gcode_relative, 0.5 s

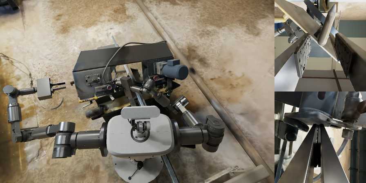R 497 155 774, 52 68 -51, 51 23 83, 0. L 451 558 867, 30 -93 -21, 95 31 -3, 32. Camera -172 23 1875, 48 -2 -88, -4 -100 0

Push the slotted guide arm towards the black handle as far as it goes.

T1 G91 G1 X-2.4 Y6.9 Z0.7
T2 G91 G1 X0.0 Y0.0 Z0.0 A0.0 B0.0 C0.0 S30.4
